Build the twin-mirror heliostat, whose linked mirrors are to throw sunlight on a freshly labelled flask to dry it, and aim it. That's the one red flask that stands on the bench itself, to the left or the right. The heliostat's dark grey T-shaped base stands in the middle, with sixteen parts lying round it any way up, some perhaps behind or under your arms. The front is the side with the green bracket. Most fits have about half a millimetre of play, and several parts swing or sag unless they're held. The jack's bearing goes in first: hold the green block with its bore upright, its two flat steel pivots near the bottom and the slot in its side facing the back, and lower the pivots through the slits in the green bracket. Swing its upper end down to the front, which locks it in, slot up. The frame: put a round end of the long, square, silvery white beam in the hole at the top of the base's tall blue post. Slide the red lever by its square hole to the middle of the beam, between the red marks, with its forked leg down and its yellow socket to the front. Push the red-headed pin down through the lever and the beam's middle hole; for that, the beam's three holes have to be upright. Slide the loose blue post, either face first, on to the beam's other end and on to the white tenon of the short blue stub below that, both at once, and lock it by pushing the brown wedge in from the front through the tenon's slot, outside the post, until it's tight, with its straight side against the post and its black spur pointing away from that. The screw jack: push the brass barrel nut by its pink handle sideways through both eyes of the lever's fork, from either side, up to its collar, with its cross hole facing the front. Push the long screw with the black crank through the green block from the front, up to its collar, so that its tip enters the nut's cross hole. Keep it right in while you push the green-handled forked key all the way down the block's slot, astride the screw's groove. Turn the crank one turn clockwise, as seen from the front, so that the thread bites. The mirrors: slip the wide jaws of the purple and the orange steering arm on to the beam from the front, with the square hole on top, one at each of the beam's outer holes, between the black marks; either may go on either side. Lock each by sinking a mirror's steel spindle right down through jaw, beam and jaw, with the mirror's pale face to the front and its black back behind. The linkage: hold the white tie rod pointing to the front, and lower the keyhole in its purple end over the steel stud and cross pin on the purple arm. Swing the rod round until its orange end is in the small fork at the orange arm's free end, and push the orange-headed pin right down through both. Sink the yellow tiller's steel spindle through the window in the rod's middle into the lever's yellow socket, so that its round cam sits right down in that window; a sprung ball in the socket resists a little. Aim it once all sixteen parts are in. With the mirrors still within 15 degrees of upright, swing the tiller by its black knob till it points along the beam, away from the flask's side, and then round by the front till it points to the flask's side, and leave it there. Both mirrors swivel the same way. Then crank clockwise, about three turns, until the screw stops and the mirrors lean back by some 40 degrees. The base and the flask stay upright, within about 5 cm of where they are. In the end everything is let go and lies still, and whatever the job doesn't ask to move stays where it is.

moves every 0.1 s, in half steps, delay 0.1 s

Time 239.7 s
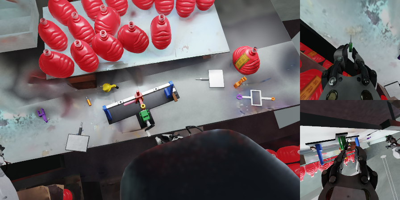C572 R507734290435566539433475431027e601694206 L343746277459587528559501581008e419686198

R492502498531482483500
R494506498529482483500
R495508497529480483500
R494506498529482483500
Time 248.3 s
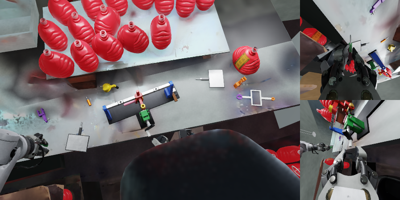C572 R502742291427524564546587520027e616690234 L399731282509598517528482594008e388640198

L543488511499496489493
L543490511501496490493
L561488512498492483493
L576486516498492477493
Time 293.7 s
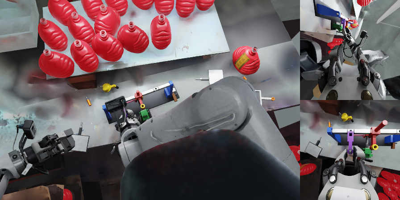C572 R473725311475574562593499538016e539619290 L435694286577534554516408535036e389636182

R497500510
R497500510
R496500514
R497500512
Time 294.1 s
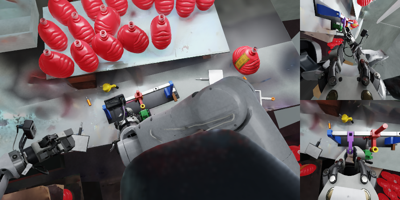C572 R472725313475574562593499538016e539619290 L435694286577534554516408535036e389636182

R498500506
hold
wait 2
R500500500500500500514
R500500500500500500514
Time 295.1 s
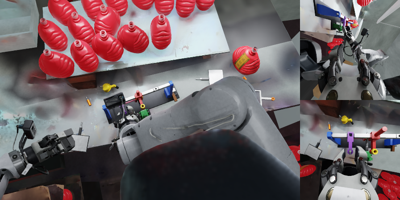C572 R472725314475574563593499538029e539618290 L435694286577534554516408535036e389637182

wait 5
R506484485 L496520507494510513492
R512468472 L493540513491520525492
R510446470 L488540524493522527494
R509432473 L490540524493522527500
R504452486 L493520519496512515500
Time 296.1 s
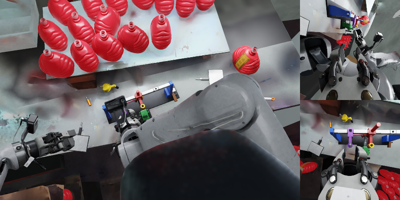C572 R475718309476575562593499537029e541614290 L434703287576551540537415537029e391646187

R499480498 L493522519496512515500
R501496502 L490542516491520525500
Re490486489 L492544521491524527500
Re490486489 L492542523491522527500
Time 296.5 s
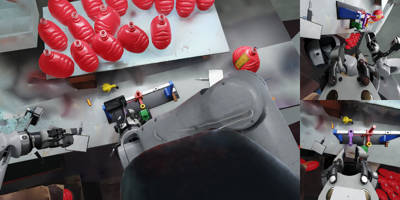C572 R475714308475574562593499538029e542611289 L432710290571564527555424535029e392653196

L490544522490522528500
L491546520488522528500
L490544522489522526500
L491544520490522528500e512492571
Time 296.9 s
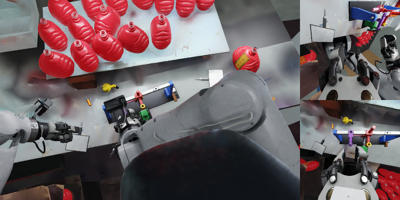C572 R475713308475574563593499538029e541609288 L430720293560580511574440530029e395657209

L492546521490524528500e513484570
L489546518490524530500
L489546518488524528500
L491546518488524528500
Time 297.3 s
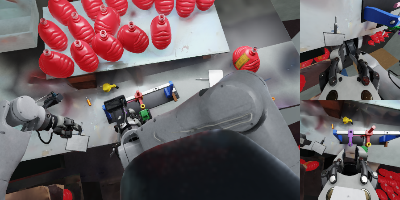C572 R475713308475574563593499538029e541609288 L427730297542591496589459519029e399655223

L491546520488522528500e531486570
L491546518490522528500e535482569
L491526512495514519500
L494524509494512515500
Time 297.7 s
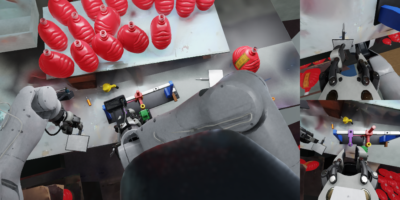C572 R475713308475574562593499538029e541609288 L426739300523596484597478507029e405654236

L489528510493514519500
L496530509493514519500e533490546
L498516506496508509500e519484532
L490512506496506509500
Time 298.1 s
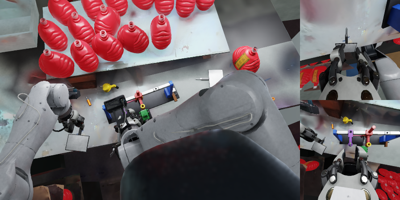C572 R475713308475574562593499538029e541609288 L425744302511597479599488499029e410654242

L492514506497506512500
L498516506497508512500
L497514505496508509500
L495514505496508509500e522490525
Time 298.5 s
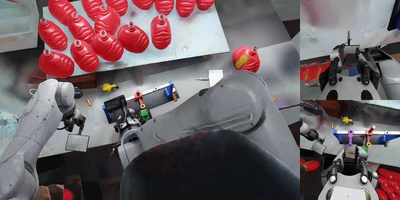C572 R475713308475574562593499538029e541609288 L424747303503597476600495494029e414653246

L495514505497506510500e522486525
L493508504498506508500
L495504503
hold
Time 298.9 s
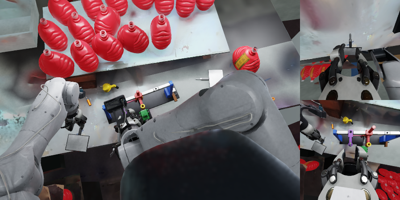C572 R475713308475574562593499538029e541609288 L423749303498597474599500489029e418652250

hold
hold
hold
L499514496
L500524492
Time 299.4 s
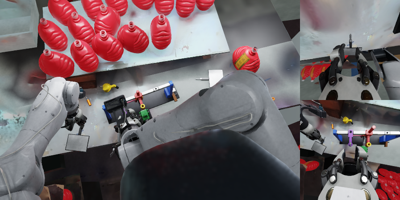C572 R475713308475574562593499538029e541609288 L423749304498597474599500489029e418652250

L499526489
L500522492
L500520494
L500518494
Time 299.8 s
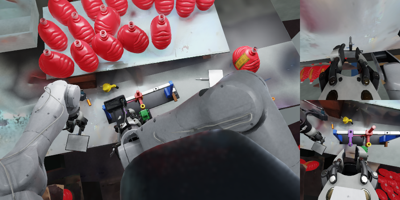C572 R475713308475574562593499538029e541609288 L423754302498597474599500490029e419654250

L499510496e506494508
L499510498e508492510
L494510498
L497514497
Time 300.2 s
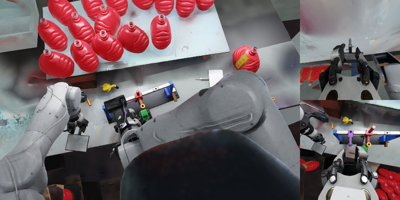C572 R475713308475574562593499538029e541609288 L423756301498597474599500489029e420654251

L501510496500498500471
L501506496498498499471
L500502500500500500484
L500502500500500500491
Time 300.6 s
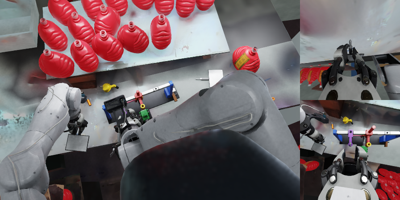C572 R475713308475574562593499538029e541609288 L423757301498596474599500490010e421654251

L500502500500500500491
L500502500500500500491
hold
hold
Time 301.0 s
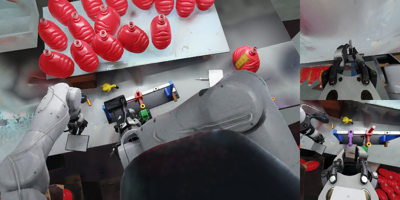C572 R475713308475574562593499538029e541609288 L423757301497596474599500490010e420654251

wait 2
L507474498502494501491
L511444497506488502491
L516436500512478501491
L522444502516470502491
L526456496516468500491
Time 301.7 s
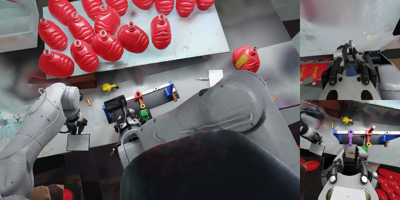C572 R475713308475574562593499538029e541609288 L425749300498598479600502504010e412649247

L525458498517468498491
L523462498516468494491e460478463
L523466498517470492491e463482459
L518468496517470490491
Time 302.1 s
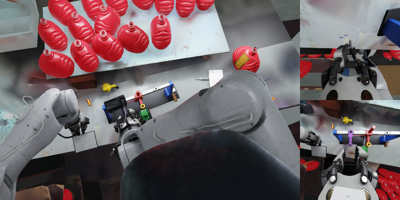C572 R475713308475574562593499538029e541609288 L430741300504600491596499528010e403645238

L519472497516470488491
L518474496516470486491
L519474497516470486491
L516474494516470486491
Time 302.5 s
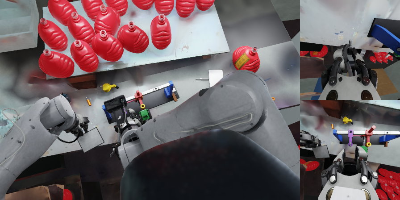C572 R475713308475574562593499538029e541609288 L433736300513599505587487548010e397645228

L518476494517470484491
L516478494517472482491
L516478496517472482491
L514478495517472482491
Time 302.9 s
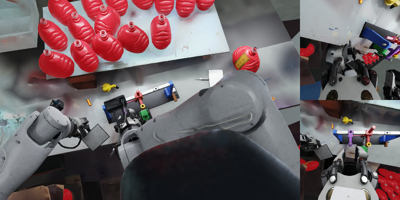C572 R475713308475574562593499538029e541609288 L436731300521595521572470563010e393647216

L514480495519474482491e487496447
L514482495519474482491e489490449
L512482493517474482491
L512482493518474480491
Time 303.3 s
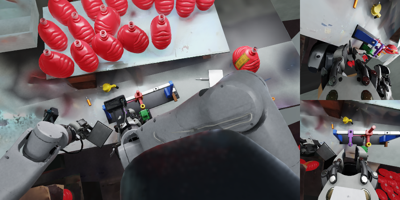C572 R475713308475574562593499538029e541609288 L439727300527588539553452570010e391648206

L510482492517474482491
R510474501498486499500 L512482493517476482491
R518448503497470497500 L514482493518476480491
R526428513498466499500e569410489 L512484495518476480491
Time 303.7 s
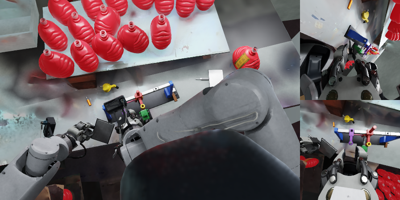C572 R476711307471576559589499545029e544605288 L441723300530577556532436570010e390646197

R527422515498464499500e575408481 L510484492518476480491
R523450516501480498500 L508492494509486488491
R519452515500482500500 L508494494509486488491
R515448504496468499500 L510482501517480482491
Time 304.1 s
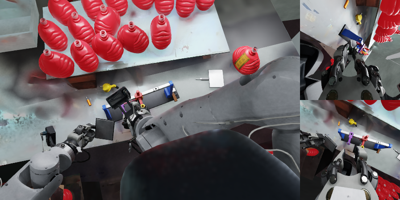C572 R479700308460577550577499564029e557591285 L443720299529567569513426566010e390645192

R515438512498466499500 L512486493516478477491
R511442513500466500500 L513488491516478477491
R504452509498464499500 L513488491518478478491
R500456508499466498500 L513488491516478477491
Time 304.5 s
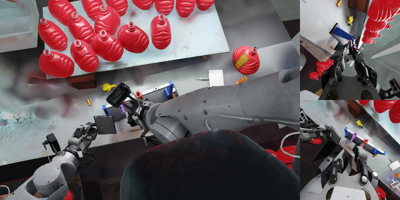C572 R481690307449579534557501582029e566582281 L444716299525551582491417555010e390646189

R494460509498466499500 L514488493516480477491
R488464507498464499500e532502504 L516488496517480475491
R484472506498466499500e523512514 L516488496517480475491
R475478500496466501500 L514488495517480475491
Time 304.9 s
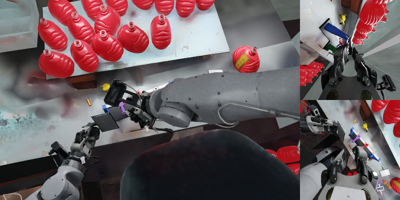C572 R480683306444581517532502595029e572579279 L446713299519536591469414540010e392650188

R470484494496464499500 L514488495517480474491
R466488497496464499500 L512490495517480474491
R460494494496462499500 L512490495517482474491
R459498491496462499500 L511488497517482474491
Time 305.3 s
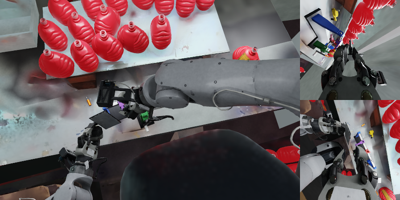C572 R474680304443582499505505600029e571583282 L448710298510520597448418522010e395657187

R456504488496464499500e469542531 L513488497517482474491
R451506489496464499500e463550532 L513488497518482472491
R452508487494466500500 L511488499517486475491e537550477
R457508491496472501500 L508490500512488478491e539546469
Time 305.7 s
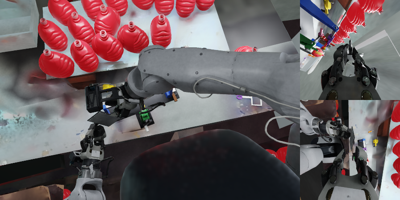C572 R466681302447582481478509597029e564590287 L450707297500506600431428504010e400666186

R465510491498478499500 L501492498511488482491
R477506494500488500500 L501494498507494489491
R488504499 L504492499510492484491
L504484499517486475491e556548469
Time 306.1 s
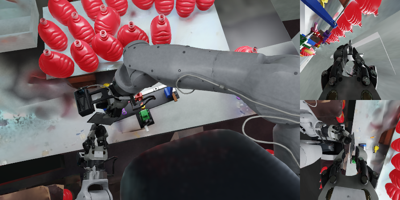C572 R461682300450582473466510594029e558595289 L451706297493500600423437495010e406672182

Re506512508 L506492500510490484491e553542462
Re508512510 L499496498508488484491
L502488501514486479491
L506490500511490482491e554532475
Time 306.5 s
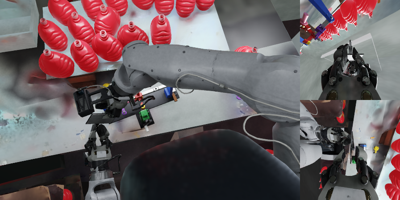C572 R461682300450582473465510593029e558596289 L452703297484492598416449483010e415680177

L504492499511490482491e566534468
L499490498514484477491
L501492498511488482491
L500496500504496493491e533512486
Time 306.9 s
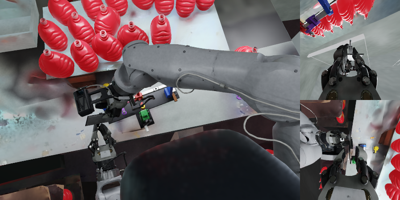C572 R460682300450582473466510593029e558596290 L453702296475487596411464472009e426686174

Le520504487
L496498499
L499494502
L499494502
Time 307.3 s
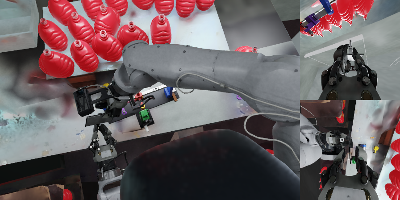C572 R460682300450582473466510593029e558597290 L453702296474487596411466471009e429687172

hold
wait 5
R492512498498498501500
R486522496496498501500
R486522490
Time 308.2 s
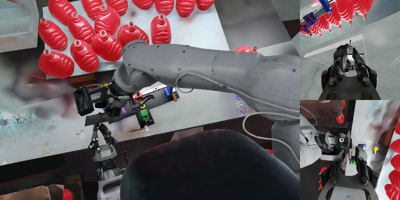C572 R460683301449582472465510593029e558598290 L453701296474486596411466471009e429687172

R488518491496498499500
R489516493e496522509
R491516494e497522510
R493508494
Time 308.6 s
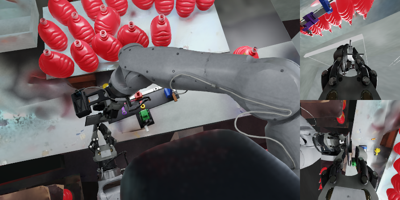C572 R457687300450581470465512593029e555601291 L453701296474486596411466471009e429687172

R495508497
R493510494
R490512491
R493510494
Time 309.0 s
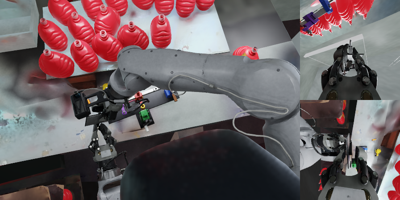C572 R456689299450581470465512593029e555603292 L453701296474486596411466471009e429687172

R497504497499500502470
R499502498499500502470
R501502496498498499482
R501502498498500499487
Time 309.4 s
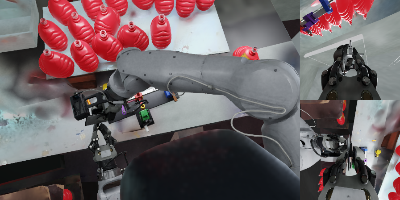C572 R456689299449581470465512593013e554604292 L453701296474486596411466471010e430687172

R501500498500500500487
R499500498500500500487
hold
hold
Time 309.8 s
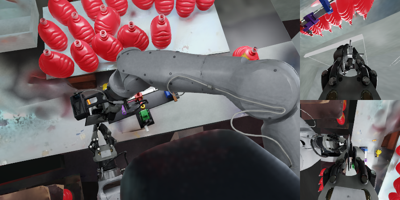C572 R456689299449581470465512593013e554604292 L453701296474487596411466471009e430687172

hold
hold
L500500500500500500514
L500500500500500500512
L500500500500500500510
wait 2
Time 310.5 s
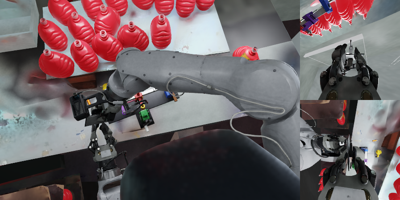C572 R455689298449581470465513593013e554604292 L453701296474486595411466470020e430687172

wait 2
L506506477
L512508456
L517498444e528484441
L516482446e534480434
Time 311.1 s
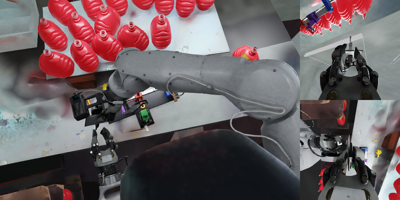C572 R455689298449581470465513593013e554604292 L455701291474486596411466471020e430686168

R513504528506498491490 L505486466
R525508556511498480490 L499498489
R514504547510500486490 Le534500480
R511504544509498488490e491518504 Le546502473
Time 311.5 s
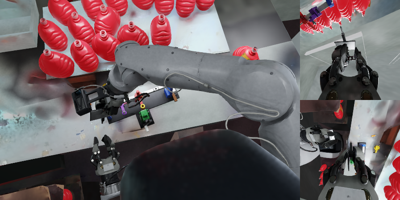C572 R459690304456586473464511593013e552605292 L456699286474486596411466471020e434683161

R523508556513496481490e486526505 L495502497
R518506558513500483490 L497502497
R514506547510500486490 Le542500480
R514508541508498486490 Le557500474
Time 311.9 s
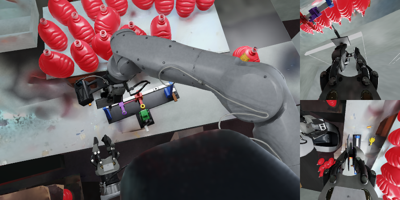C572 R463691315467592480464508593013e549608292 L456699286474486596411466471020e439683158

R513508538507498487490 L493504496
R509508529506500491490e490530506
R508508523504500493490e496530507 Le541498486
R501510511501500496490 Le548498484
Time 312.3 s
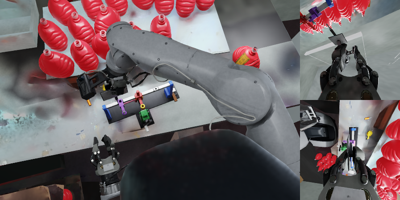C572 R467692323476596485463506593013e546611291 L456699286474486596411466471020e444683156

R500512508 L496502499
R499516502
R503518505501500498490
R503518505e502524507 Le534498490
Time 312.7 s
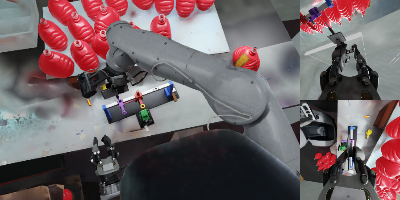C572 R467694324477596486463505593013e545614292 L456699286473486595411466470020e449683154

R501514504501500496490e504526507 Le534498490
R498508499
R496502499
hold
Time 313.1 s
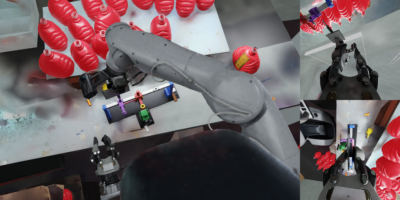C572 R467697325480597486463505593013e545618293 L456699286473486595411466470020e452683153

hold
hold
hold
hold
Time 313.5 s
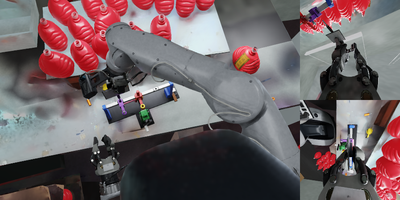C572 R467697325479597486463506593013e545618293 L456699286474486595411466470020e453683153

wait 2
R501506498499500502490
R501512498
R502514499499500502490
R502514499
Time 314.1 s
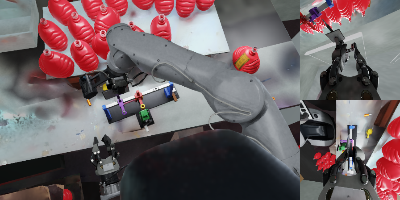C572 R467698325478597486463505593013e546618293 L456699286474486595411466470020e453683153

R504516499
R504514499e511516507
R504516499e511518507
R499514496
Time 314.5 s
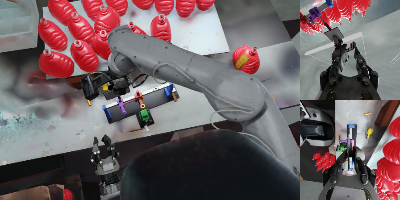C572 R468700325478597487463505593013e547620294 L456699286474486595411466470020e453683153

R501512496
R501512498
R501516498
R502514499
